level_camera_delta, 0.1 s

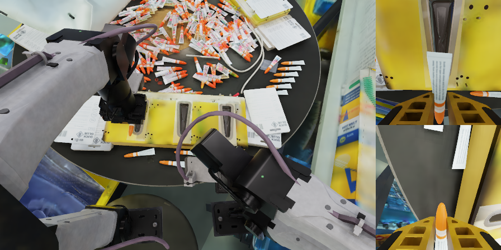R 107 505 91, 1 95 31, -5 -31 95, 9. L -130 459 197, -1 100 0, 100 1 -4, 11. Camera 568, 3 93 37, 100 -3 0

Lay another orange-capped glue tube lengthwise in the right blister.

R501466533497552512495 L500500500500500500496
